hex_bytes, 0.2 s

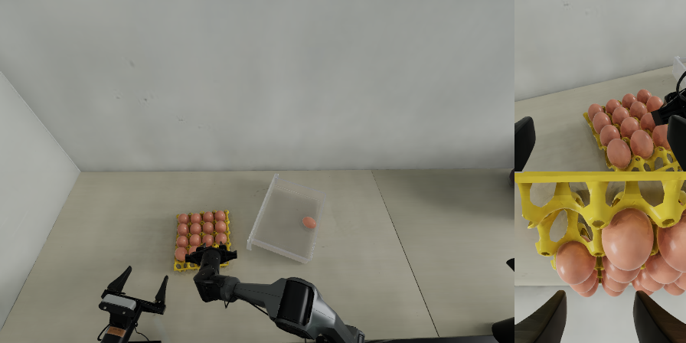R -129 864 358, -9 66 75, -100 -3 -10, 48. L -287 753 223, 18 12 98, 97 13 -19, 98. Camera 968, 2 78 63, 100 -3 0

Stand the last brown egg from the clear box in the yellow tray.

78F6A783A8DB81D98F861800800800800800800000
